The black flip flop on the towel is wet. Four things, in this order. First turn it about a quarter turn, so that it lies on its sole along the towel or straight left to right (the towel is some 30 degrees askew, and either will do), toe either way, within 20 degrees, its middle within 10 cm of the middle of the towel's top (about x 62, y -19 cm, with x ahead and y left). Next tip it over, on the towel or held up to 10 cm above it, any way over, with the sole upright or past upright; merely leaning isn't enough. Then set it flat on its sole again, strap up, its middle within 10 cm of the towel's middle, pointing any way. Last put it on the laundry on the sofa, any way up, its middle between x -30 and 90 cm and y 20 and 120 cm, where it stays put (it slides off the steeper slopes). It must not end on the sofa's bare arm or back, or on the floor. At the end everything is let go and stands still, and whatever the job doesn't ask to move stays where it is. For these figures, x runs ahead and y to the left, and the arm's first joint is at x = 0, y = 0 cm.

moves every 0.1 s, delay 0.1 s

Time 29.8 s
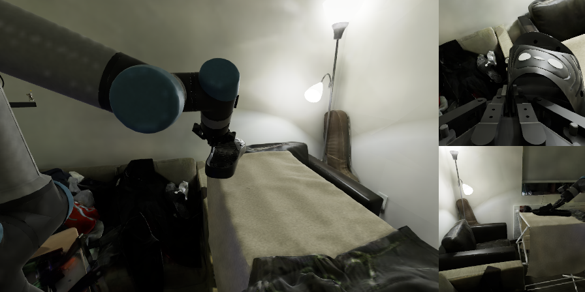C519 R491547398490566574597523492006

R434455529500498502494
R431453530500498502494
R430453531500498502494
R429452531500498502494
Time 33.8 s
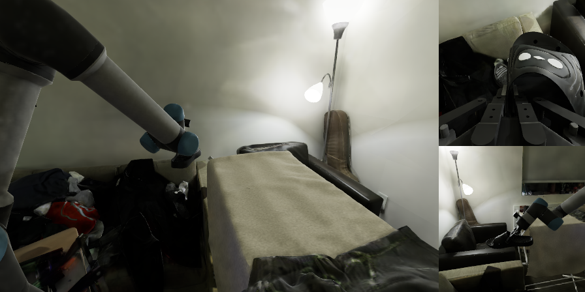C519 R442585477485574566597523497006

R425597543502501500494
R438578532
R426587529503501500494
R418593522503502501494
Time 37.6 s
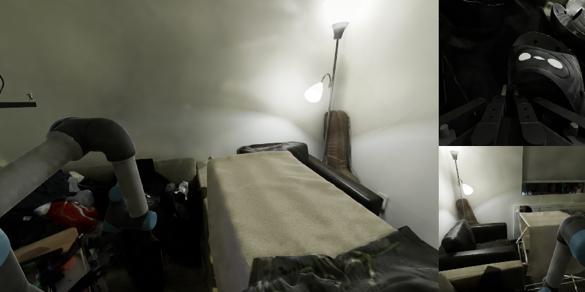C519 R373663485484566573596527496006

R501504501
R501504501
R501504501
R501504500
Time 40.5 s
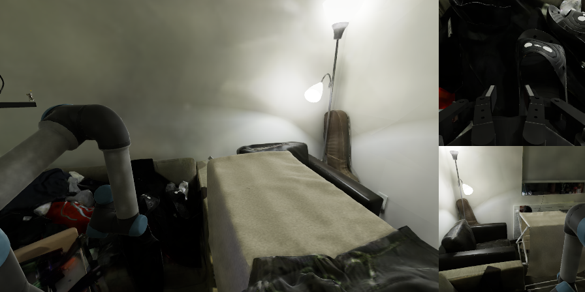C519 R372652466484566573596527496038

hold
hold
hold
hold
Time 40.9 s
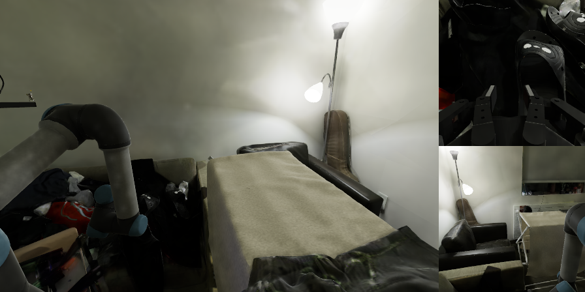C519 R372652466484566574596527496038

hold
hold
hold
hold
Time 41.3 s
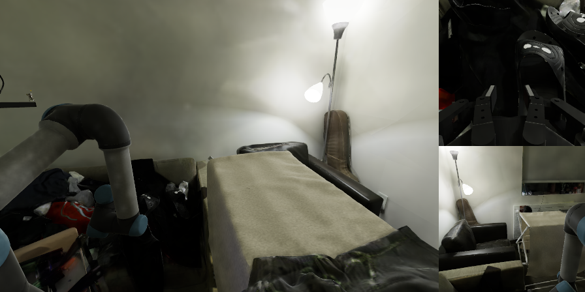C519 R372651466484566574596527496038

hold
hold
hold
hold
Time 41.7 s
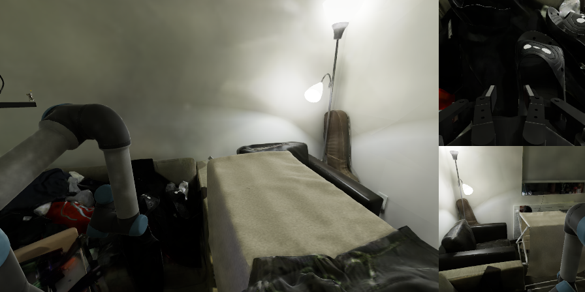C519 R372651466484566574596527496038

hold
hold
hold
hold
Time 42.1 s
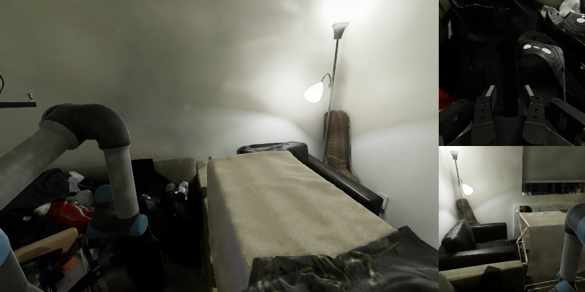C519 R372651466484566574596527496038

done
